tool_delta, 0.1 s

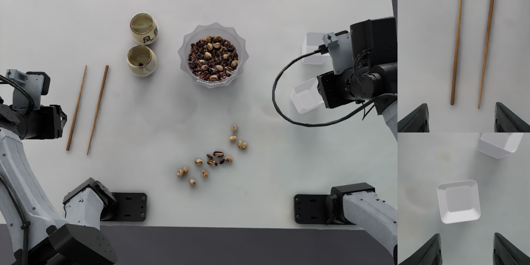R 251 701 266, -8 94 34, 95 -4 32, 45. L -361 718 206, 2 93 37, 100 -1 -2, 55. Camera 872, -4 97 23, 100 4 0

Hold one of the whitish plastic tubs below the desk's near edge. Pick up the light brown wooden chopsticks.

R493485517500499495485 L485497512498503507488
